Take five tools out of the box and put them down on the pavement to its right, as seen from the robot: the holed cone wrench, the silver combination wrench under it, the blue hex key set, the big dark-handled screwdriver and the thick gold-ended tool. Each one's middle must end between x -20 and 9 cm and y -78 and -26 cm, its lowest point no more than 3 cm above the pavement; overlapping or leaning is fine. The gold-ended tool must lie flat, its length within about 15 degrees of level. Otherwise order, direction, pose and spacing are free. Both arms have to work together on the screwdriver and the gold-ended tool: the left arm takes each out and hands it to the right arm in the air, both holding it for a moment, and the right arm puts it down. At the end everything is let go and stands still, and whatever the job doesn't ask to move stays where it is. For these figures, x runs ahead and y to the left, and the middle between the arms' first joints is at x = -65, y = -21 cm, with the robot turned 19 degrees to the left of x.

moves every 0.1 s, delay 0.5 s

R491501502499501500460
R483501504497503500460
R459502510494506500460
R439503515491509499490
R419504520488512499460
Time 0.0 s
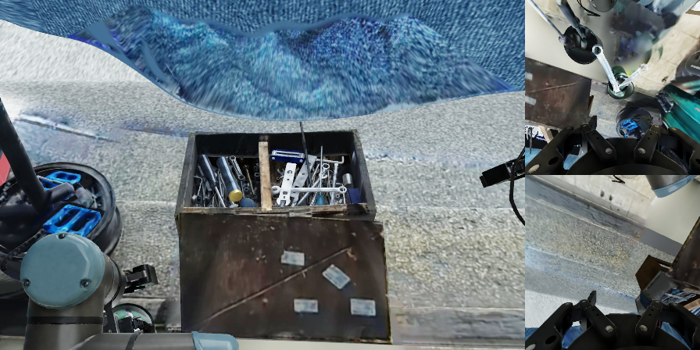C547 R608670410485587547406502467087 L435674350486589543405500469088

R404505524486514499476
R395506526485515499486
R390506527485516499486
R388507527484516499500
R387509526484516499500
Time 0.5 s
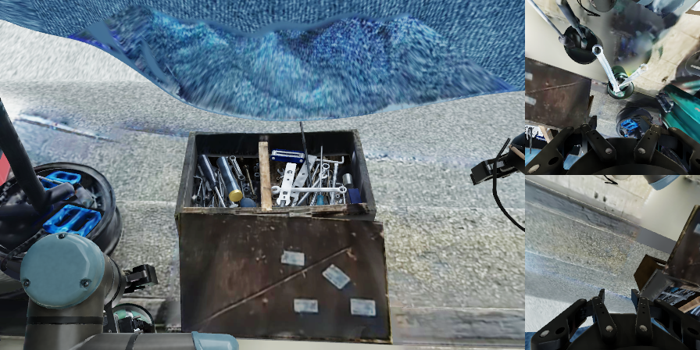C547 R598671413487590542404500472048 L435674350486589543405500469088

R386511525484516498500
R386513525484516498500
R387516525484516498500
R387519525484516499500
R391521524484516499500
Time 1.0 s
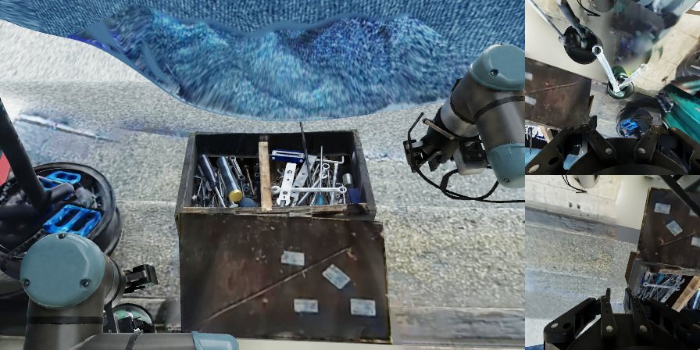C547 R567673421493596529401497488033 L435674350486589543405500469088

R394522523484515499500
R412519518487513499500
R429516515489510499500
R453512509493507499500
R472508505496504500500
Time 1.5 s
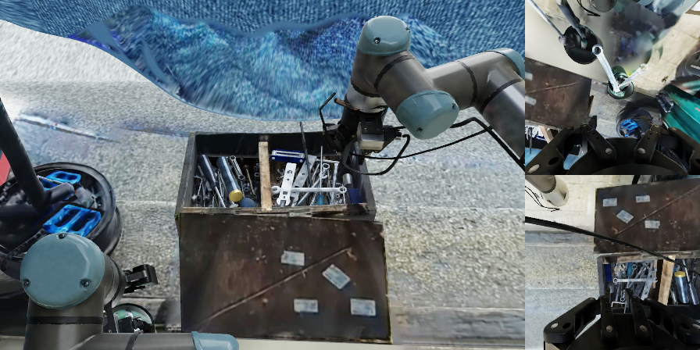C547 R533677429498599513400498505033 L435674350486589543405500469088

R485504502498502500500
R493502501
R496501500
R498501500
hold
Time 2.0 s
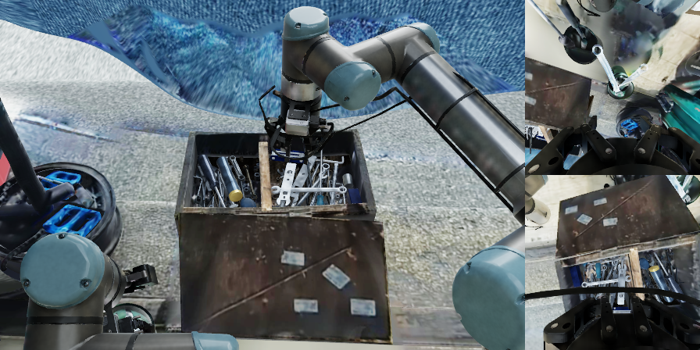C547 R511682433500600501401500517033 L435674350486589543405500469088

hold
hold
R499508497500500503500
R498517494501500505500
R498534488502500510500
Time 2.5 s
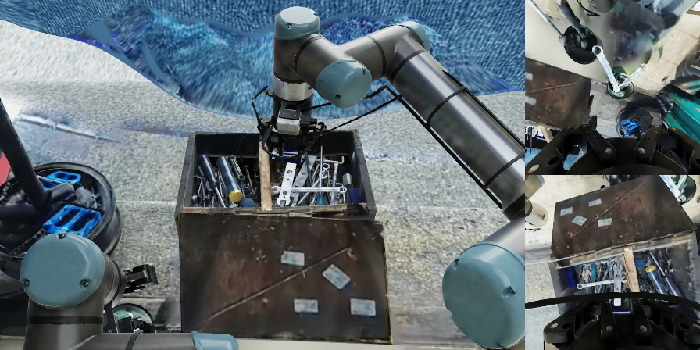C547 R509683434500600500402500518033 L435674350486589543405500469088

R498548483503500515500
R497555484502500514500
R496557487502500512500
R497548491501500508500
R497538495501500504500
R498524497
R499514499
R500507499500500500467
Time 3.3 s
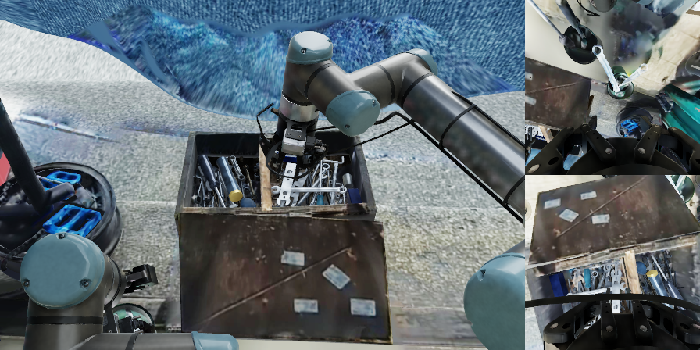C547 R508695430488599502402488518033 L435674350486589543405500469088

R500503499500500500467
R500501499500500500467
hold
R500500500500500500478
R500500500500500500478
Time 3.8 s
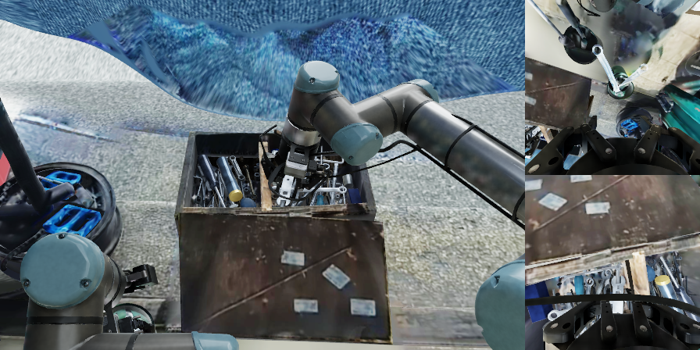C547 R507704429485599503403485517033 L435674350486589543405500469088

R500492500500500500478
R500483500
R500461500
R500440500
R500437500
R500440499
R501457499
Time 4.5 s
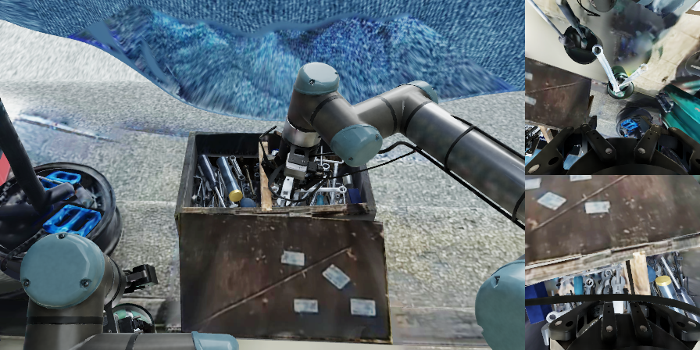C547 R507704429485599502403485517023 L435674350486589543405500469088

R501473499
R500485500
R500493500
R500496500
hold
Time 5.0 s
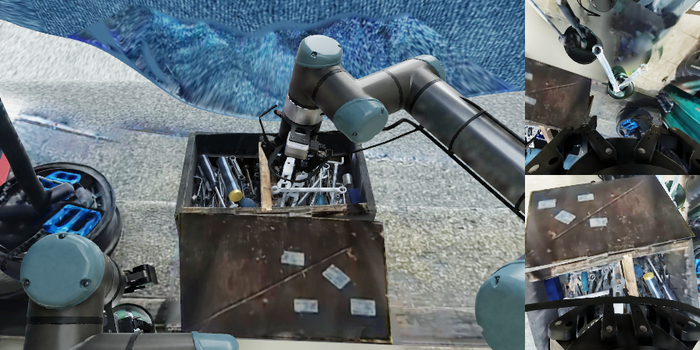C547 R507688429485599503403485517023 L435674350486589543405500469088

hold
hold
hold
R509499500
R517499499
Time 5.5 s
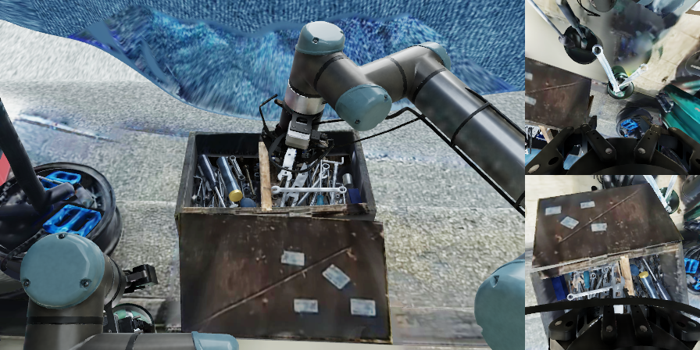C547 R507684429485599503403485517023 L435674350486589543405500469088

R540499496501500500490
R561499494
R581499492502500500490
R595499490
R604499489503500500490
R608499488
R610499488503500500490
R611499487
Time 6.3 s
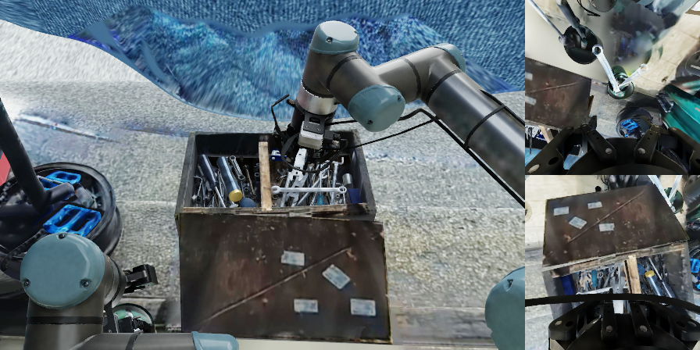C547 R515684428485599503403485517023 L435674350486589543405500469088

R611504487503500500490
R611509486
R604526486503500499490
R598541486
R579563488
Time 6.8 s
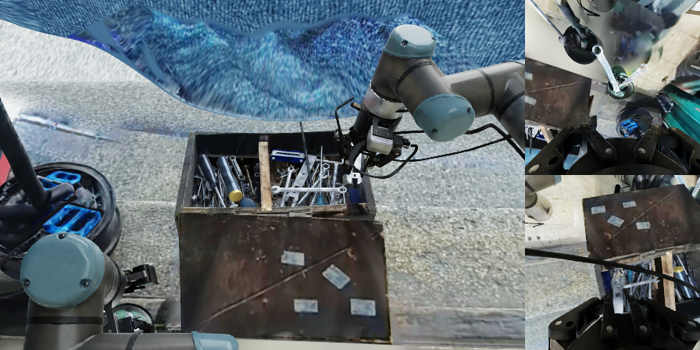C547 R549683425485599506403484517023 L435674350486589543405500469088

R563581489502500499490
R542595491
R526603493502500500490
R515608494
R508610494
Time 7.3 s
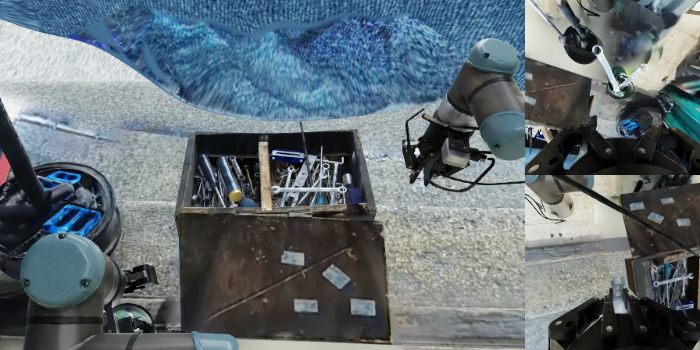C547 R581690422486599508403484517023 L435674350486589543405500469088

R505612494502500500490
R503613494
R503611494
R502609494
R502598494
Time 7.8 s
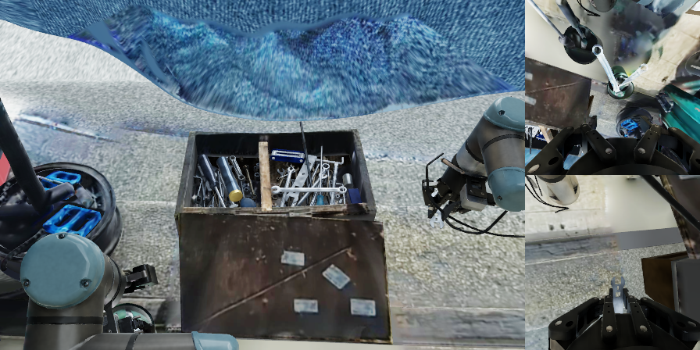C547 R591719420486599510403484516022 L435674350486589543405500469088

R501588495
R501568496
R500551497
R500532497500500500518
R500519498500500500518
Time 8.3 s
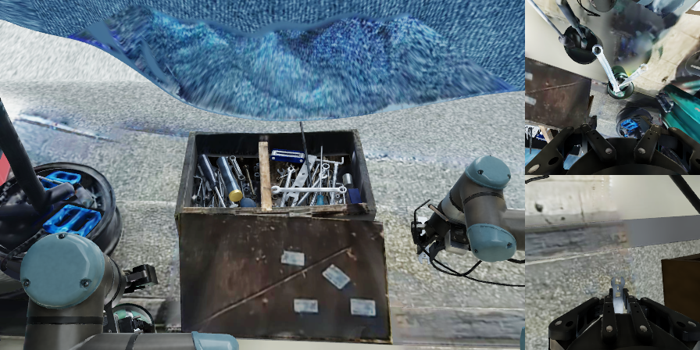C547 R592752419486598511403484516022 L435674350486589543405500469088

R500510498500500500518
R500505499500500500518
R500503499500500500511
R500502499
hold
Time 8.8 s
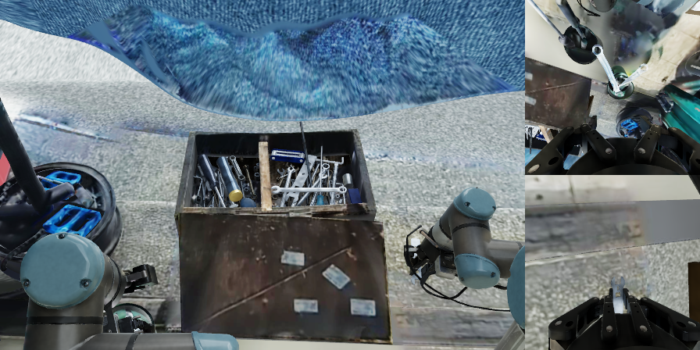C547 R592769418486598511403484516022 L435674350486589543405500469088

hold
hold
hold
R500492499
R500482499
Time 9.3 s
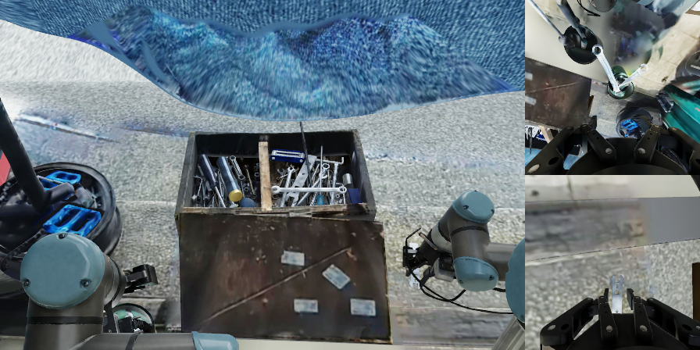C547 R592770418486598511403484516040 L435674350486589543405500469088

R499457501500495499481
R498434504501491499481
R496413507501482498481
R494399509501473497490
R492390510501467496500
R491385510501463495500
R490383510501461495500
R490382510501460495500
R487382511501458495500
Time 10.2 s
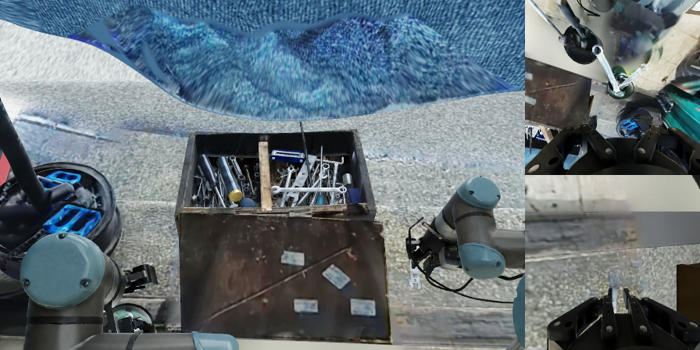C547 R591754419486598510401485507021 L435674350486589543405500469088

R485382511501458495500
R473387512501455495500
R462392512501452494500
R442408513501450494500
R425423513501449494500
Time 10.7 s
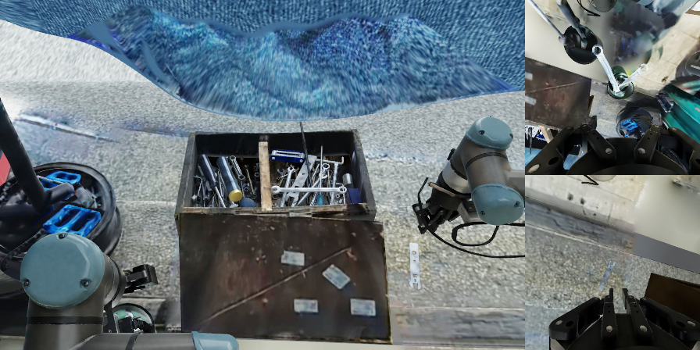C547 R589724423487599506405490472021 L435674350486589543405500469088

R409447512501452494500
R398466511501454495500
R391484510501458495500
R387497510501461495500
R388504509501463496500
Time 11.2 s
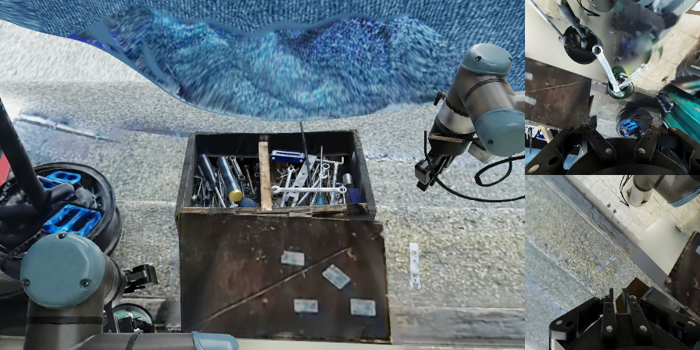C547 R577689427492600502432495427021 L435674350486589543405500469088

R390509508501465496500
R408509506500471497500
R426507505500477497500
R451505503500485498500
R471502502500491499500
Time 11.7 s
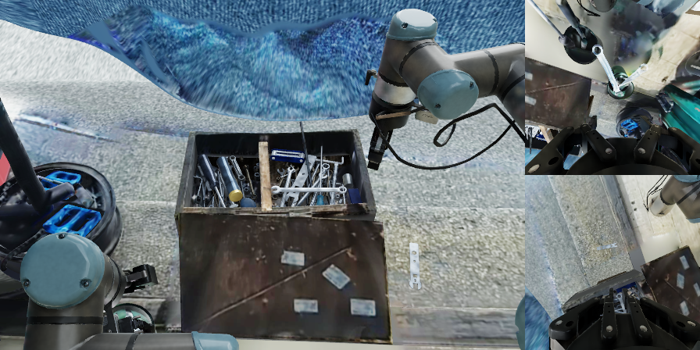C547 R546682431497600500470499404021 L435674350486589543405500469088

R484501501500495499500
R493500500
R497499500
hold
hold
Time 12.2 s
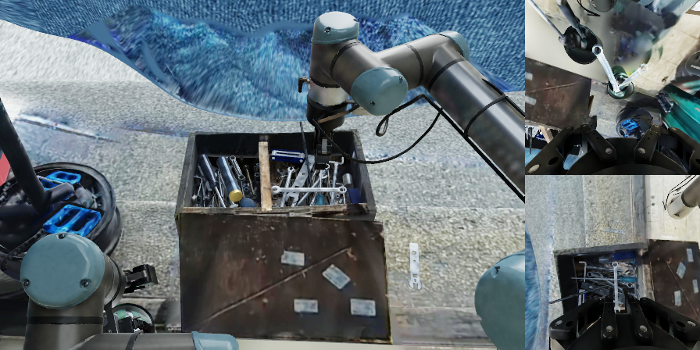C547 R523684432500600500495500400021 L435674350486589543405500469088

hold
hold
R500507500
R500515499
R500534499
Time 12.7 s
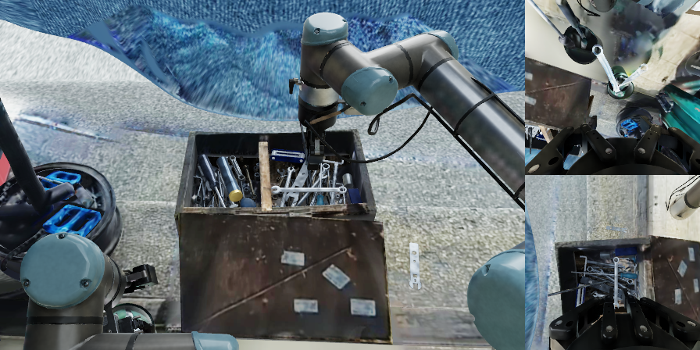C547 R521684432500600500498500400021 L435674350486589543405500469088

R500549499
R501554499
R501556499
R501546499
R501536499
R501523499
R501514500
R501507500501499500479
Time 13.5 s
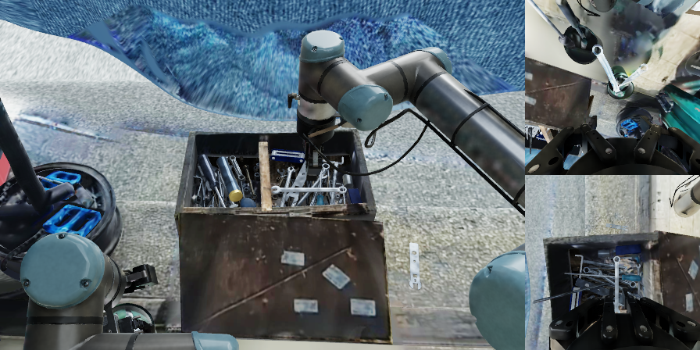C547 R521696432500600499498499400021 L435674350486589543405500469088

R501504500501499500479
R500502500501499500479
hold
R500501499500500500490
R500501499500500500490
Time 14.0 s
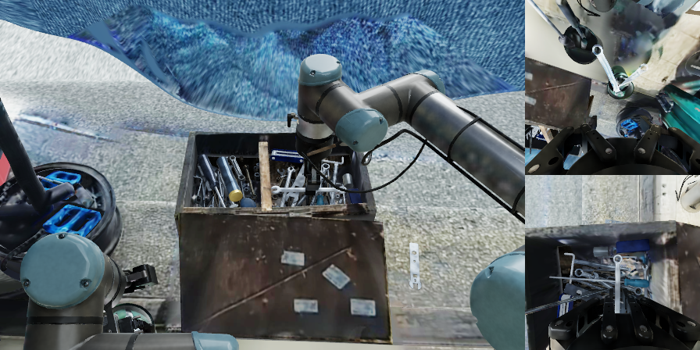C547 R521705432500600499498499400021 L435674350486589543405500469088

R500501499500500500490
R500492499
R500483499
R500460499
R500438500
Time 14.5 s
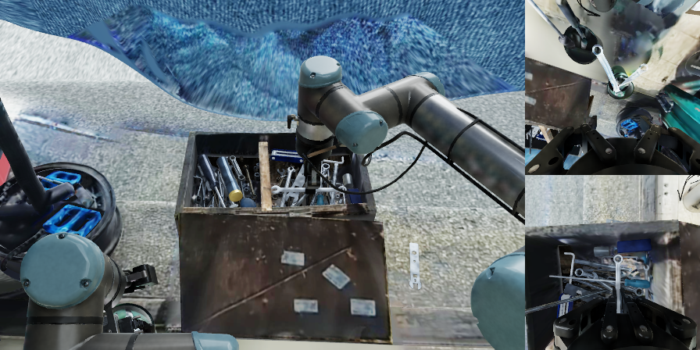C547 R521705433500600500499500400010 L435674350486589543405500469088

R500435500
R501438499
R501457499
R501473499
R500485500
R500493500
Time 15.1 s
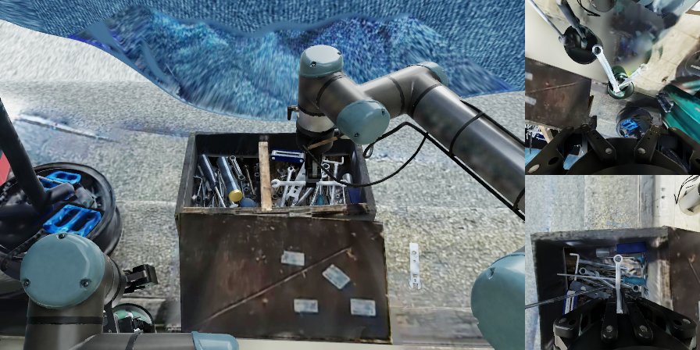C547 R521695432500600500499500400010 L435674350486589543405500469088

R500497500
hold
hold
hold
R509499502
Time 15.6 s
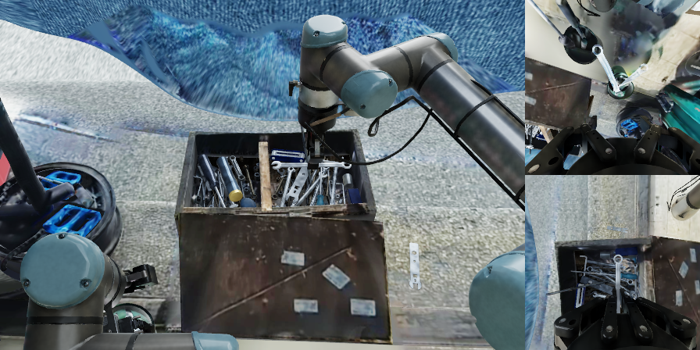C547 R521685432500600500499500400010 L435674350486589543405500469088

R518499504
R541499509
R562499513500500501490
R582499518
R596498520
R604498522
R609498522500501501490
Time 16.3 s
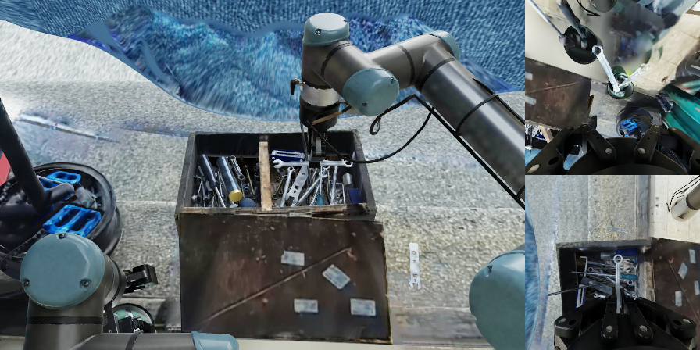C547 R524684433501600500499500400010 L435674350486589543405500469088

R611498523
R612499523
R612501523500500501490
R612503523
R611510523
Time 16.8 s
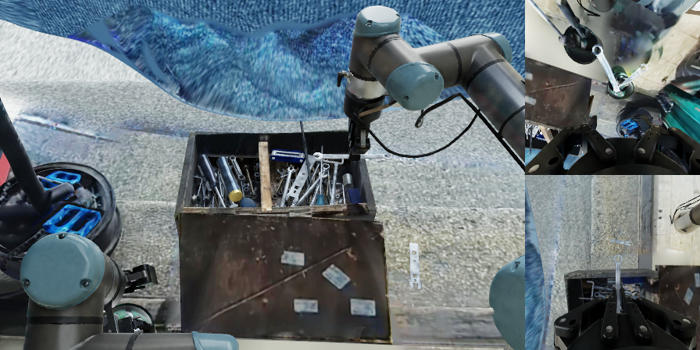C547 R550684439500600500499500400010 L435674350486589543405500469088

R610517523500500502490
R605531523
R600543522
R590560521
R580573520
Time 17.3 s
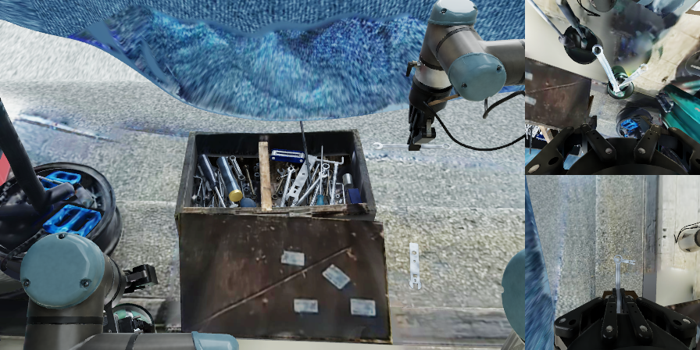C547 R583684447499600500498500400010 L435674350486589543405500469088

R565587518
R553597516
R540604514
R532609512
R525611511
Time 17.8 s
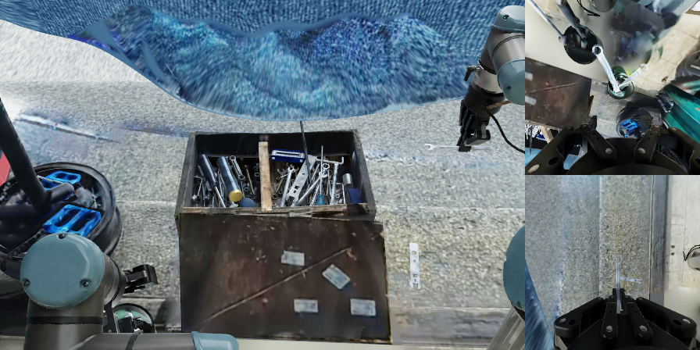C547 R611694453498600500498500400010 L435674350486589543405500469088

R522612510
R519611509500500501490
R518610508
R513600505
R509591503
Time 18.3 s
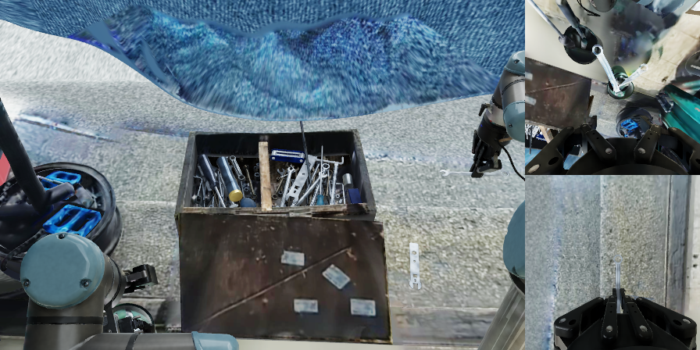C547 R627726459498600500498500400010 L435674350486589543405500469088

R505570500
R502553499
R501534499500500501524
R501521499500500501524
R500511499500500500524
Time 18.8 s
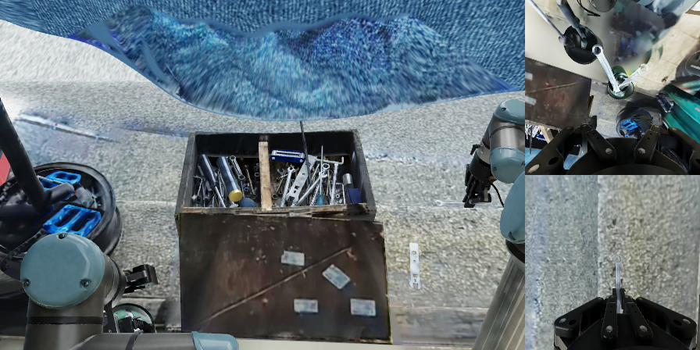C547 R632758462497600500499500400010 L435674350486589543405500469088

R500506499500500500524
R500503499500500500514
R500502499
hold
hold
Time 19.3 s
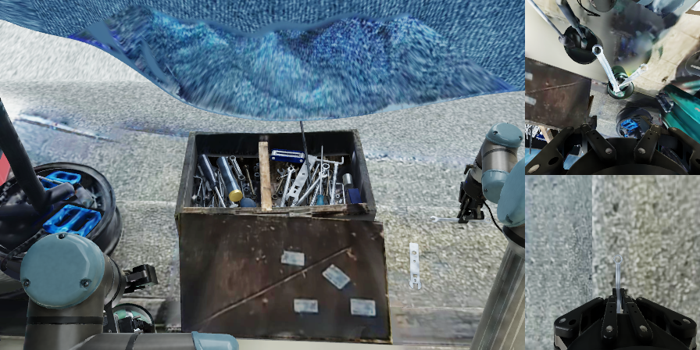C547 R633770462496600500499500400020 L435674350486589543405500469088

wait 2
R500493499
R500484500
R498461499
R496438500501501499500
R490418499503502498500
R484405498504503497500
R480397497505503496500
R477393496506503495500
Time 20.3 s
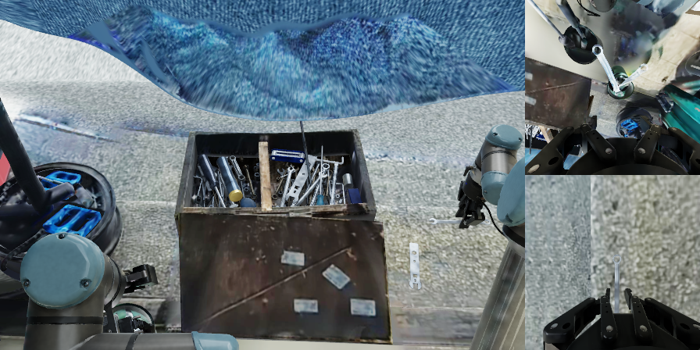C547 R633769462496600499499499400034 L435674350486589543405500469088

R476391495506503495500
R475390494506503494500
R474389494506504494500
R473389494506504494500
R467391494506504495500
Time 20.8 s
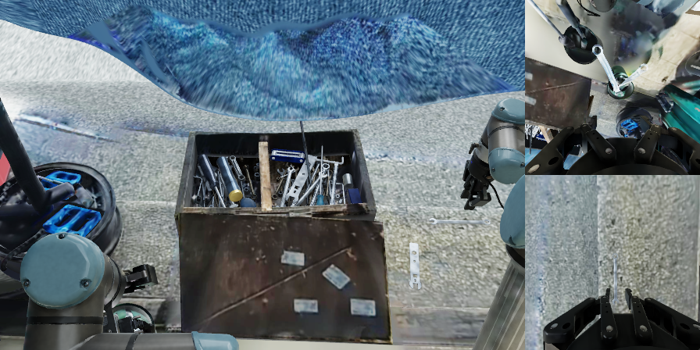C547 R629744461499600503496503400034 L435674350486589543405500469088

R462393493507504495500
R448402493507504495500
R437410493507504495500
R422428494506503495500
R411442495506503495500
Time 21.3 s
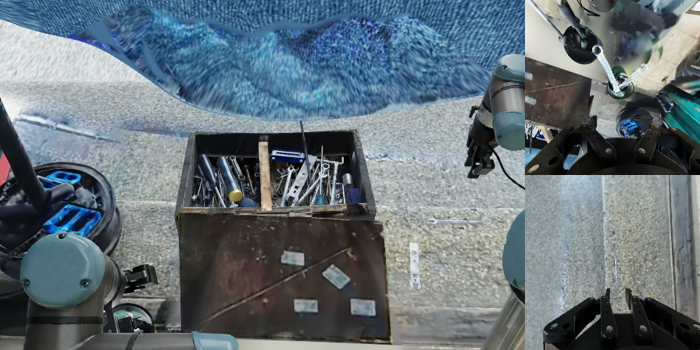C547 R621712460505600509493509401034 L435674350486589543405500469088

R402462496505503495500
R396478497505503496500
R392491497504502496500
R390499497504502497500
R389504497503502497500
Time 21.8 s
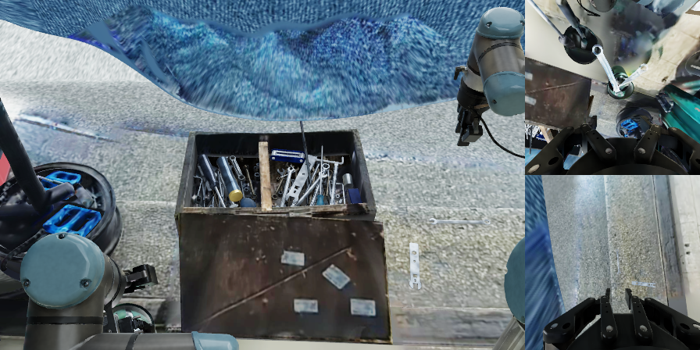C547 R606687459510598514490515402034 L435674350486589543405500469088

R389506497503502497500
R389507497503502497500
R389508497504502497500
R389509497504502497500
R389509498504502497500
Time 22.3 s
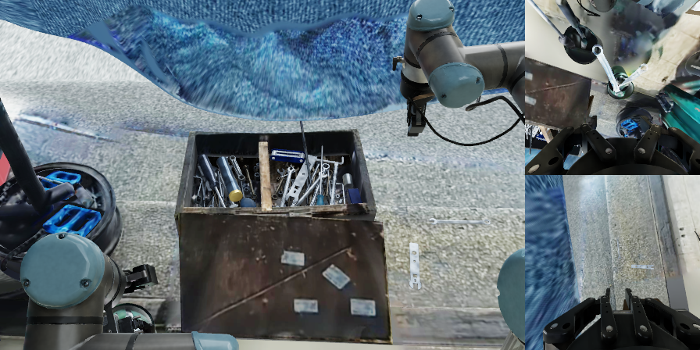C547 R572681458515597519489521403034 L435674350486589543405500469088

R393509498503502498500
R396508498503502498500
R414507497503501498500
R431505497
R455503498
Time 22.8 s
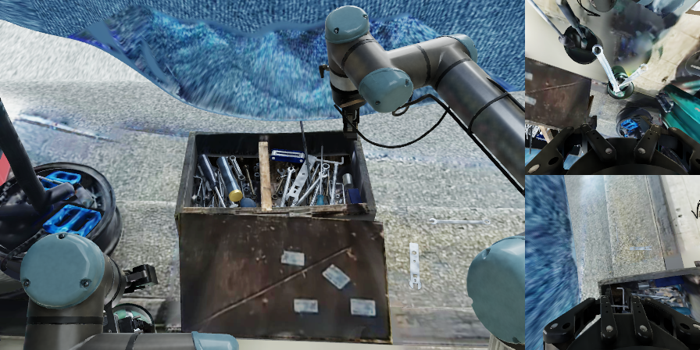C547 R538684457518596522487524404034 L435674350486589543405500469088

R473501498
R485500499
R493499499
R496499500
R498499500
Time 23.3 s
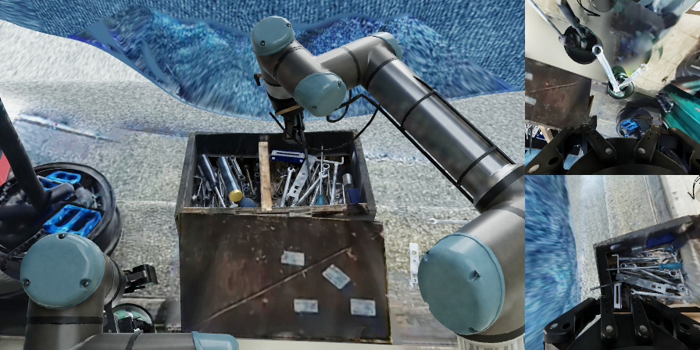C547 R512686457521595524487527405034 L435674350486589543405500469088

hold
hold
hold
hold
hold
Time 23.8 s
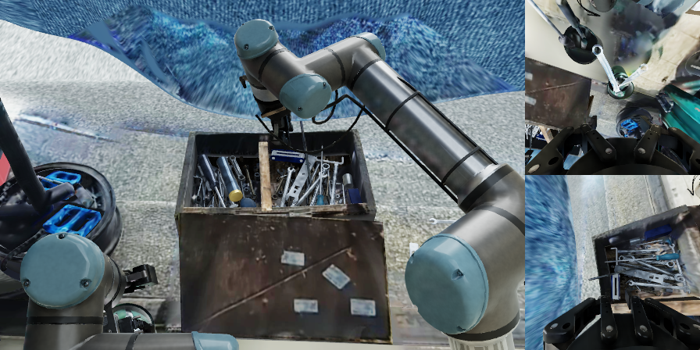C547 R508687456521595524487528405034 L435674350486589543405500469088

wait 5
R503508502
R505515505
R510532510
R515544515
R515550515
R514552514
R510543510
R508534507
R505522504
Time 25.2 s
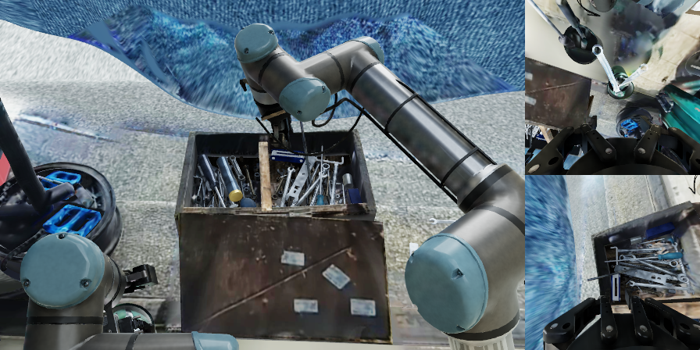C547 R509692458521595524487528405034 L435674350486589543405500469088

R503513502
R502506501500499500466
R501503500500499500466
R501501500500499500466
hold
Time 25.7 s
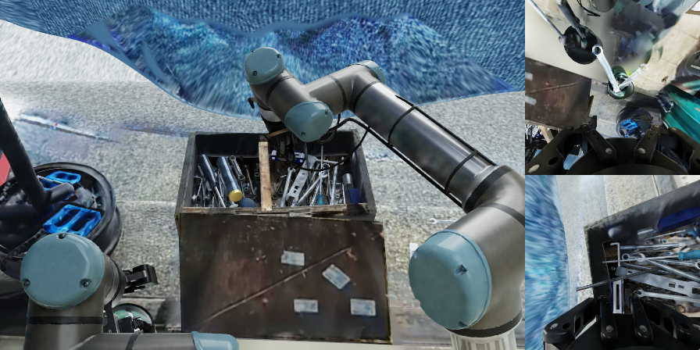C547 R513705461521595524487528405034 L435674350486589543405500469088

R501499500500500500474
R501499500500500500474
R501499500500500500474
hold
hold
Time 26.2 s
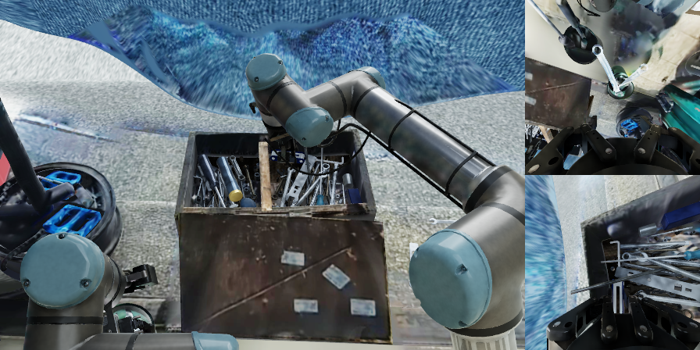C547 R513707462521595525487528405026 L435674350486589543405500469088

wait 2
R501497499500500505490
R501496499501500510490
R502493499503500519490
R502491499504500526490
R503489498505500532490
R503488498505500535490
R503487498505500536490
R503486498506500537490
R497483498505500533490
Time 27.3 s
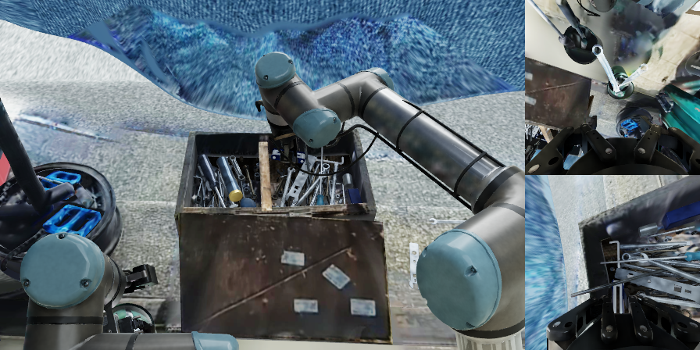C547 R514706461511596526485527405026 L435674350486589543405500469088

R492481499505500528490
R484477501503499520490
R477475502502500513490
R479460502501500507490
R482445502501500503490
